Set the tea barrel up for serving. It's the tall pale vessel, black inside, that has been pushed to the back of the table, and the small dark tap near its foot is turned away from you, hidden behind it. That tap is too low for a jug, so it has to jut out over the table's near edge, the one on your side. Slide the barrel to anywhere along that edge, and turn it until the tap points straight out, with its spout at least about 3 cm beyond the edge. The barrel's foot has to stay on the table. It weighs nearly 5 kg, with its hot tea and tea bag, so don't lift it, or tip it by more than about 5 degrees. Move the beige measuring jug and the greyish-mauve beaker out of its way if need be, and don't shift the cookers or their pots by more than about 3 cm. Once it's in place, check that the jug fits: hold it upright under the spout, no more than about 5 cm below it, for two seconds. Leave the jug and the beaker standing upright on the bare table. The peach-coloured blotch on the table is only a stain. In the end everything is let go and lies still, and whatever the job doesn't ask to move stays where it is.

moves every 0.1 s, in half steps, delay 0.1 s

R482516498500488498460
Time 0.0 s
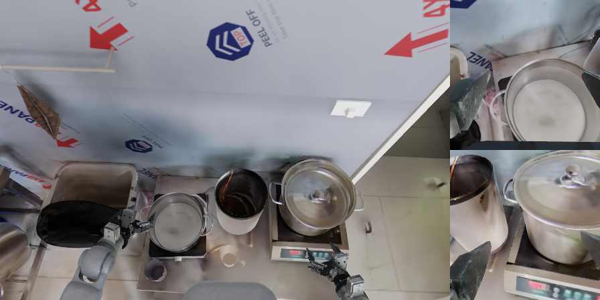C560 R588783314482555581597499523089e599723165 L425788351526558577595500468088e383743205

R461532496500476496460
R430562490495458494462
R410578486495446492481
R404586486495442492492
R404586484495440492500
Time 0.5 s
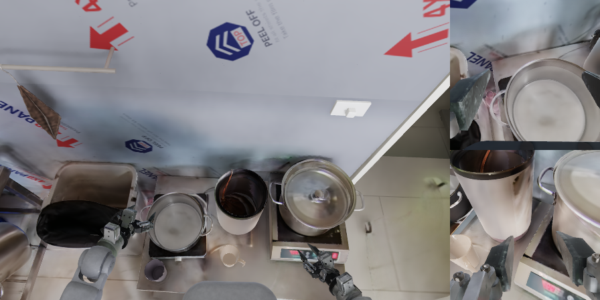C560 R572796313457557570582493556044e612722176 L425788351526558577595500468088e383743205

R404586486495440492500
R404586486495440492500
R404584486495440490500
R406584486497440490500
R404584486497440490500
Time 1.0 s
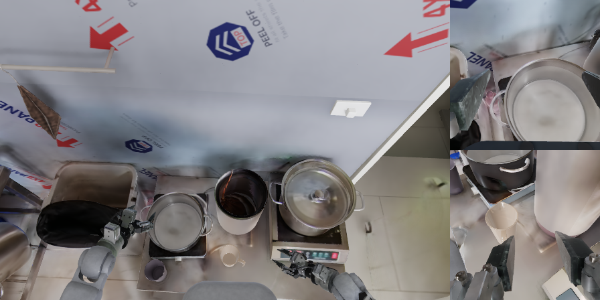C560 R548816310433563539542490590043e629730204 L425788351526558577595500468088e383743205

R402586489497440490500
R397586499497446494500
R394590504500452496500
R402594507500468498500
R410596506498484500500
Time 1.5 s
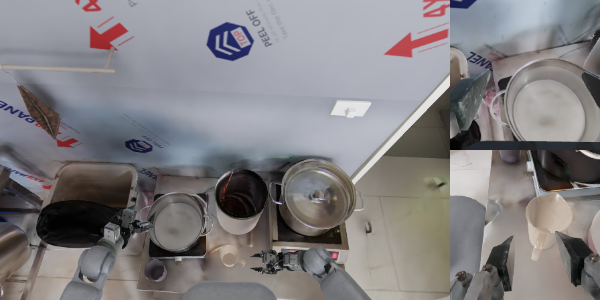C560 R526839308428569507499489599043e623753226 L425788351526558577595500468088e383743205

R436576499498494500500
R455554495
R480526498
R491510495
R498502496
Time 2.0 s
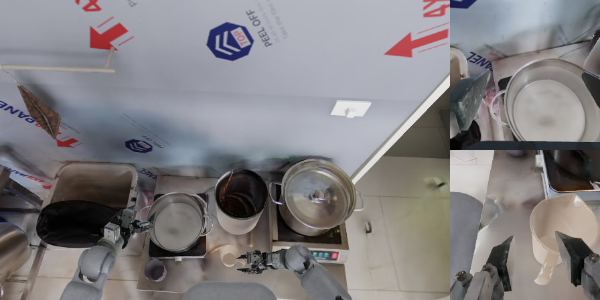C560 R517850308428569505497490599043e613764231 L425788351526558577595500468088e383743205

R498502496
R496502496
R498502496
R498502496
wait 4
R482522502500508500500
R464542506500516500500
R451552497496512502500
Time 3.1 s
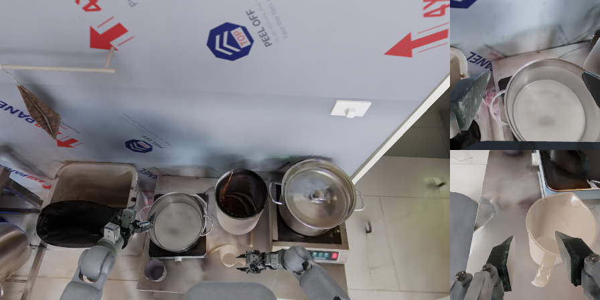C560 R514854309429569509502489599043e611766231 L425788351526558577595500468088e383743205

R449550496496506502500
R462538502
R472526503
R488512503500500500460
R494504501500500500460
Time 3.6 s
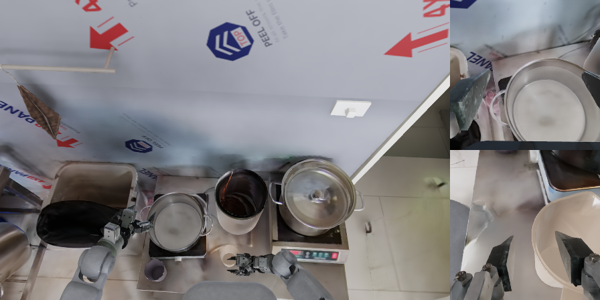C560 R505863309428569510505491599033e603771231 L425788351526558577595500468088e383743205

R500500500500500500468
R500500500500500500487
R500500500500500500495
R500500500500500500495
R500500500500500500495
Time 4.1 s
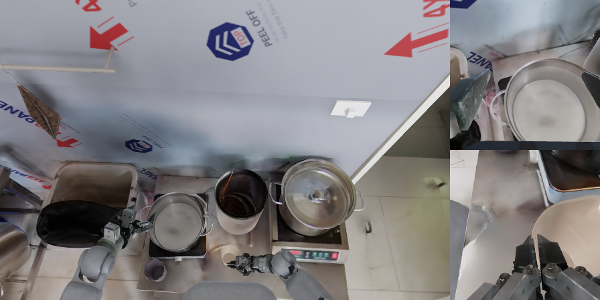C560 R505863309428569510505491599006e603771231 L425788351526558577595500468088e383743205

R500484500
R500470500
R500460502
R505458506
R507470509
R507484513
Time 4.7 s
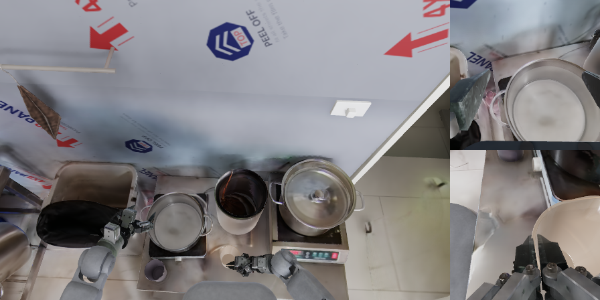C560 R504856308428569509504491600006e605770231 L425788351526558577595500468088e383743205

R507494511
R509496511
R507494511
R507494511
R505496508
R504498504
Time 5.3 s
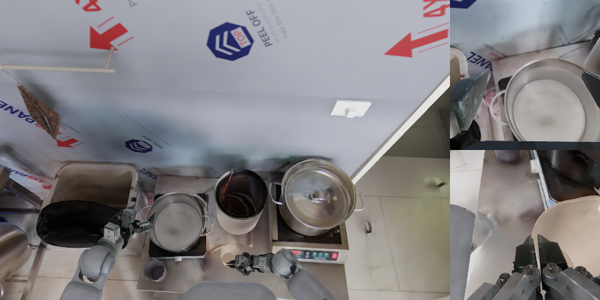C560 R505855309428569510504491599006e606769230 L425788351526558577595500468088e383743205

hold
hold
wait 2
R525500489
R548500479500498500495
R590504462500494498495
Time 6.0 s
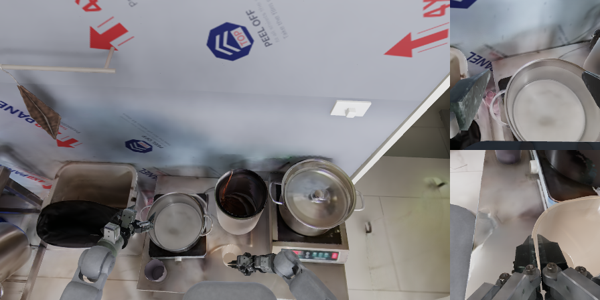C560 R509855307428568509504490599006e609766228 L425788351526558577595500468088e383743205

R615502449500492498495
R633504445500494496495
R631504443500494498495
R631504447500492498495
R638508453498492496495
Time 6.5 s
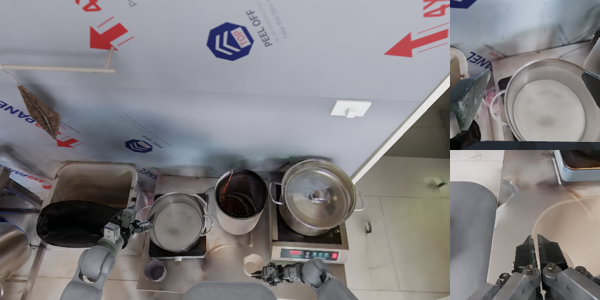C560 R538854294427568505496490599006e622753222 L425788351526558577595500468088e383743205

R641506464498492496495
R644508472500492496495
R640510477500492496495
R634514477498494496495
R591534486
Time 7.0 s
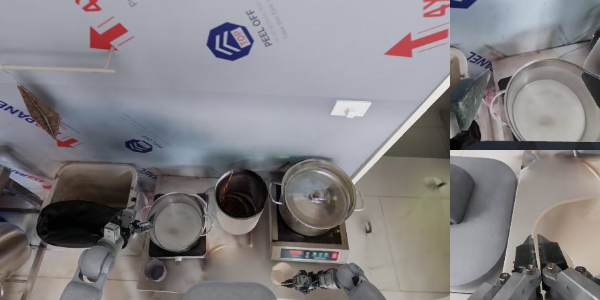C560 R570855286427568498488490599006e629743221 L425788351526558577595500468088e383743205

R552552496
R514542500
R502530496
R495518490
R495510489
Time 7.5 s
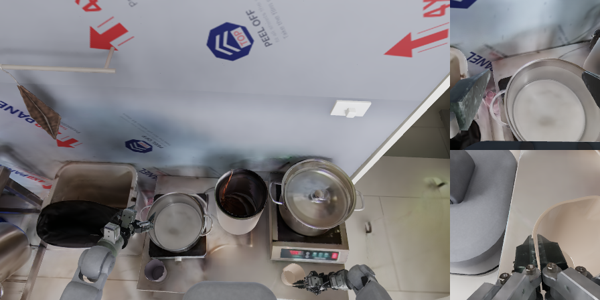C560 R577862287428569499489490599006e627746223 L425788351526558577595500468088e383743205

R495506489
R495506489
R495506489
R495506489
R495504492
R498502496
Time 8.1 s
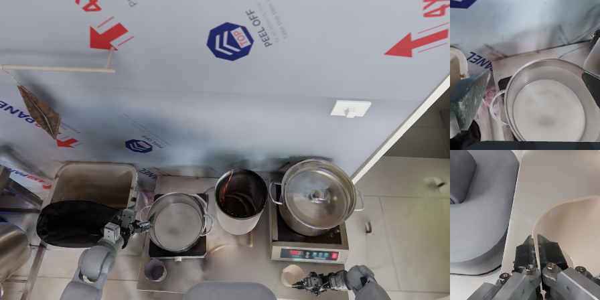C560 R577863286428569498489491599006e627746223 L425788351526558577595500468088e383743205

R498502498
hold
hold
R500500498500498500527
R500500498500498500527
R500500500500500500523
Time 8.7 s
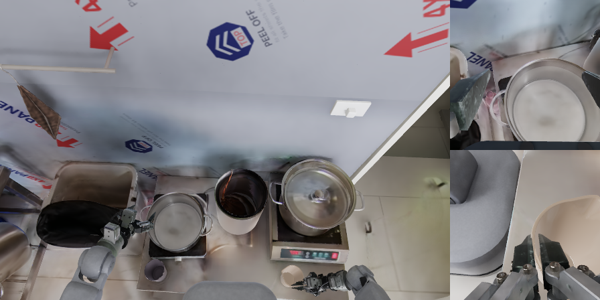C560 R576863286428569498488491599024e627746223 L425788351526558577595500468088e383743205

R500500500500500500508
hold
hold
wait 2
R514482500
R528466501
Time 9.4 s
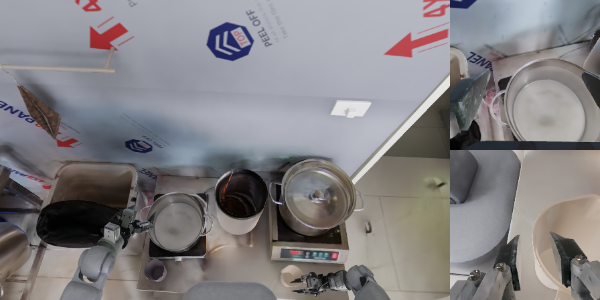C560 R576862285427569497488491599032e629743223 L425788351526558577595500468088e383743205

R536432512500506498500
R535404528497514494500
R509388543493524491524
R481384548491532489524
R453382549489536491518
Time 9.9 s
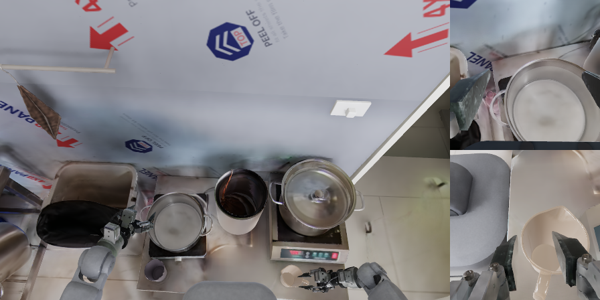C560 R580841292431572506507498600050e637723225 L425788351526558577595500468088e383743205

R443386549487538489506
R439394547487534489500
R456432521491516493500e500474478
R461440508487516487500e483572385
R437422535481540490500e483624347
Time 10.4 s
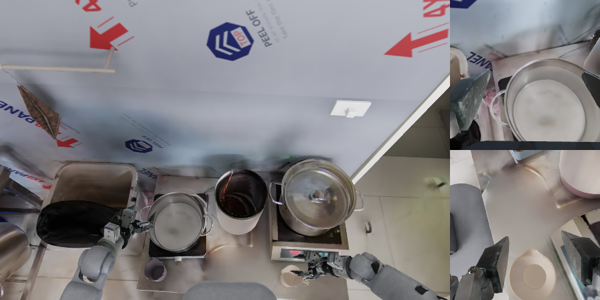C560 R571822301441579516534506594055e643693237 L425788351526558577595500468088e383743205

R404378579483556490500e488620377
R382366599478566486500e500566464
R363360608476572485500e492464589
R347372607474566485500e462402701
R344392600476556486500e424342784
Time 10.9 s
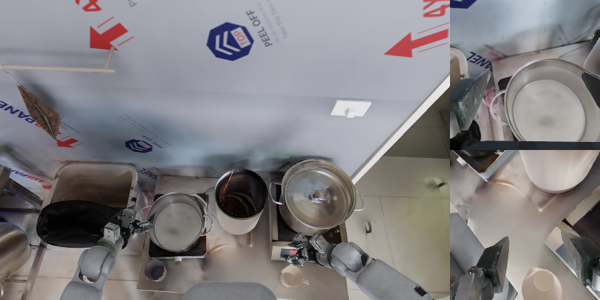C560 R556805319453584528567512573055e642699239 L425788351526558577595500468088e383743205

R358430604469560477500e380294851
R350440619462564470500e331264903
R355456627457564458500e281236928
R371474629452562447500e237214923
R389486629451562441500e204210885
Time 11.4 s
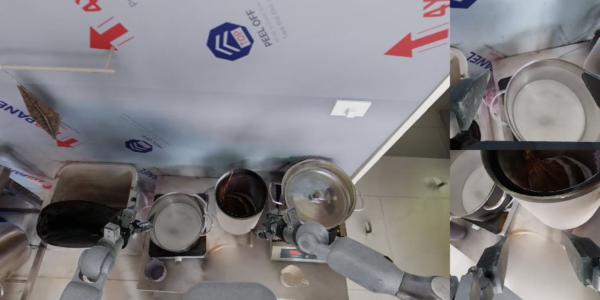C560 R526797338454583531585531543055e631705269 L425788351526558577595500468088e383743205

R421494637457564434500e187236820
R456496666466572429500e207326743
R454486684475574436500e257486669
R417476664481564458500e299602613
R372480621482554486500e325642572
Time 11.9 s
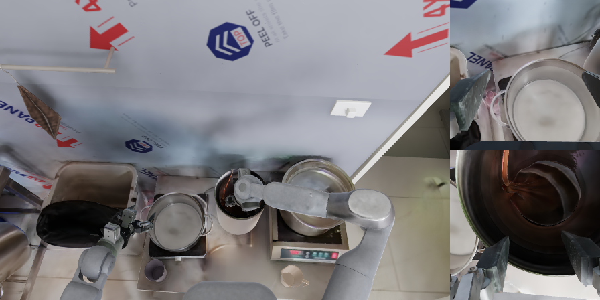C560 R507797369501599516600500492055e590694315 L425788351526558577595500468088e383743205

R395496570486536502500
R438500543492522503500
R472496521496512502500
R485494508
R492494503
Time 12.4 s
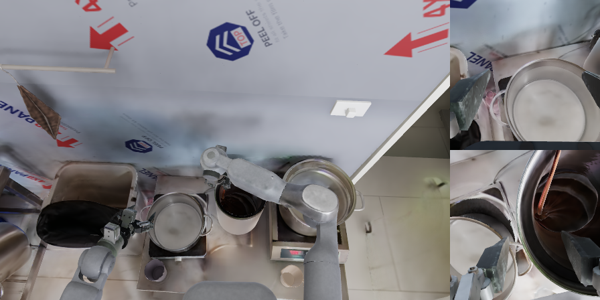C560 R497798377503599510597499478055e570709322 L425788351526558577595500468088e383743205

R494494501
R492492499
R492492499
R496496500
hold
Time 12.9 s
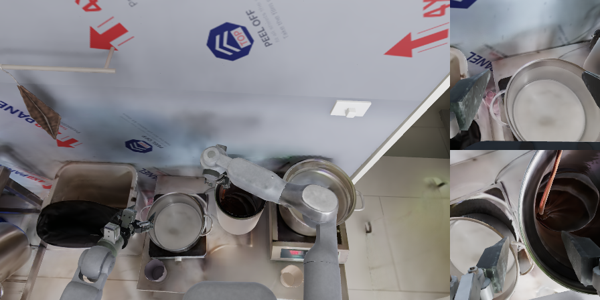C560 R496797377502599510597500477055e570710322 L425788351526558577595500468088e383743205

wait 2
R500524502
R500548504
R504570504e489564489
R508582501e487576487
R500584496
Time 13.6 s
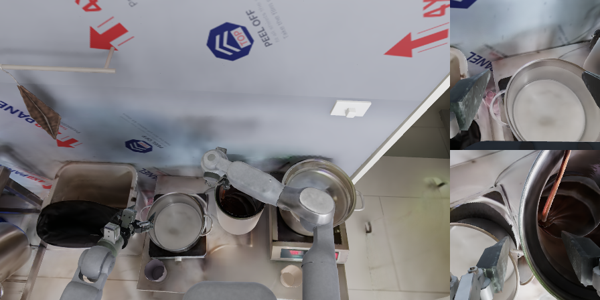C560 R496810378503599511597500478055e568717320 L425788351526558577595500468088e383743205

R496578502
R500560504
R506552499e487538489
R508532499500498496460e491528493
R500514496498500500460
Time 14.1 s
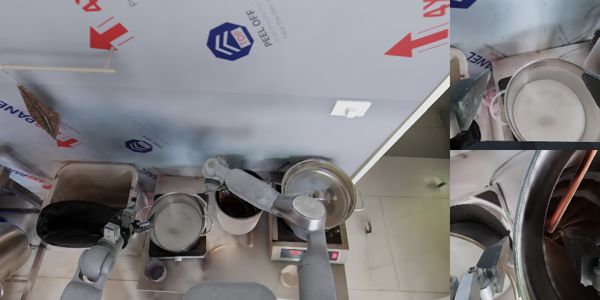C560 R496822379503599510597500478047e566726319 L425788351526558577595500468088e383743205

R498498502500500500460
R500498502500500500473
R504500502500500500478
R504500504500502500478
R504500504500502500478
R504500502
R504500502
R504500502
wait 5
R501500494500496500490
R498500486500492500490
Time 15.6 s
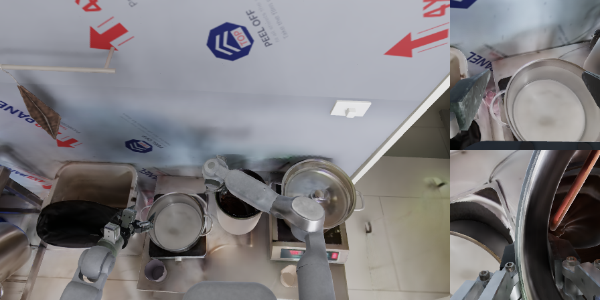C560 R496821378502599510598500478024e566727318 L425788351526558577595500468088e382742205

R497500472500484498490 Le473464509
R496502462500476498490 Le465452512
R495502452502468498490 L500504496
R496502446502464500490
R500502442500462500490 Le473460513
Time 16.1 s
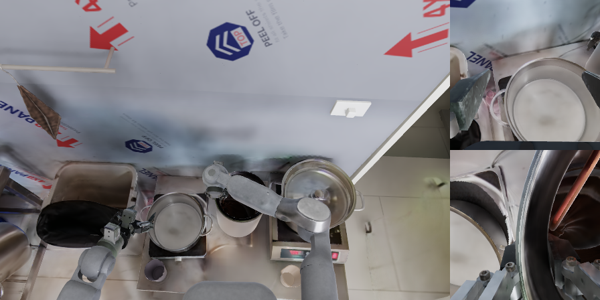C560 R495821368499599510600500501024e572726317 L425788350526558577595500468088e379737206

R502502441500462498490 Le466448518
R504502441500464498490
R506502441500462500490e532466502
R510502441500462500490e535458504
R513502438500460498490 Le476458517
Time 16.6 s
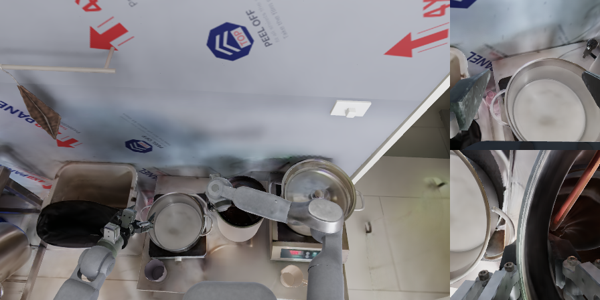C560 R496821357496599510596501528024e580723316 L425788350526559577595500468088e376732208

R515502438500460498490 Le474454517
R517502438500462500490
R519502438498464500490e526442503
R521502437498462500490e514408515
R529502438498460498490 Le483472514
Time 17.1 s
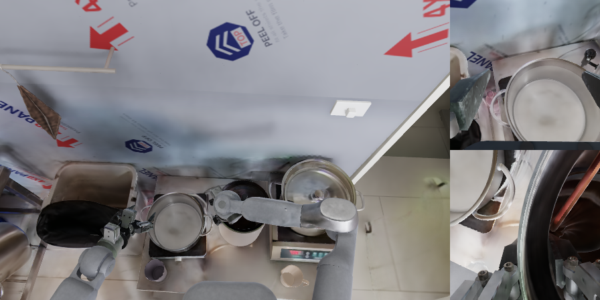C560 R501821344493599510581500559025e588711316 L425788350526558577595500468088e373727210

R535504438498460496490 Le483468514
R538504442498462496490e500416504
R542504441498462496490
R546504443498462496490
R548506442496462496490e507440493
